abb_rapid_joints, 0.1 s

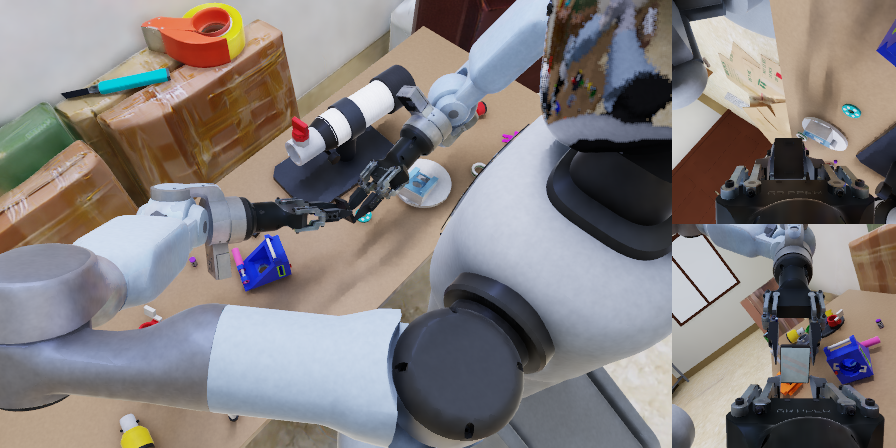R joints -152 -38 66 99 97 22 -47, 319 -31 600, -4 98 -21, 82 -9 -57, 33. L joints 145 51 -74 -90 87 0 -57, 332 -12 616, -38 -84 -39, 81 -10 -57, 42. Camera -15 357 1415, 36 -37 -86, -72 -70 0
T_ROB_R: MoveAbsJ [-151.7,-37.6,66.3,98.6,97.2,21.8,-47.5], vmax, fine, tool0;
T_ROB_R: g_MoveTo 33.3;
T_ROB_L: MoveAbsJ [144.6,51.4,-74.0,-89.7,87.1,-0.2,-57.4], vmax, fine, tool0;
T_ROB_L: g_MoveTo 42.4;

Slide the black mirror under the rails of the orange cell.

T_ROB_R: g_MoveTo 0.0;
T_ROB_L: MoveAbsJ [144.5,51.3,-73.8,-89.8,87.2,-0.3,-57.1], vmax, fine, tool0;
